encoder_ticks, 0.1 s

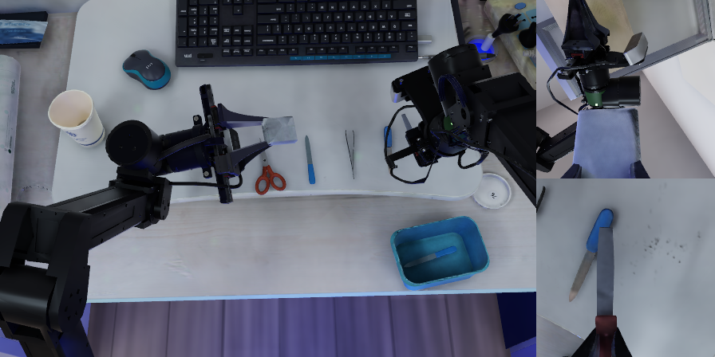R joints 15 103 86 -52 -5 -7, 397 -177 67, 26 17 -95, 40 -91 -5, 11. L joints -12 111 55 74 69 -174, 388 52 158, 13 -99 11, 94 16 31, 29. Camera 2 1 864, 41 7 -91, -1 -100 -8
2220,3214,3021,1454,1987,1965,11,1916,3309,2674,2884,2835,63,29

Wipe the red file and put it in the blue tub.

2217,3187,3012,1481,1940,1849,0,1916,3309,2674,2884,2835,63,0
